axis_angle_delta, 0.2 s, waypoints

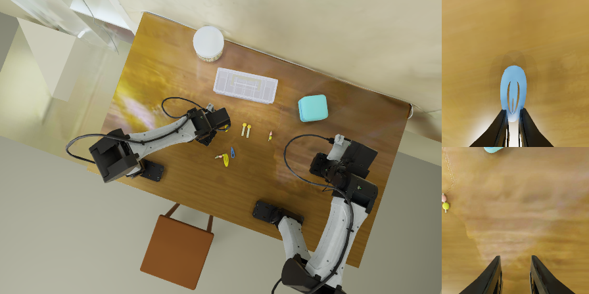R 249 -318 179, 25 1 -97, 1 -100 -1, 27. L 206 102 40, -5 5 -100, -23 -97 -4, 12. Camera 157 -3 942, 3 2 -100, 34 -94 -1

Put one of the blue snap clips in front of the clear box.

right position: 0.0 0.0 0.0; rotation: -0.82 -0.04 -0.58 0.1; gripper: 2.7
left position: 2.3 0.8 1.7; rotation: -0.16 -0.17 0.97 13.8; gripper: 0.9
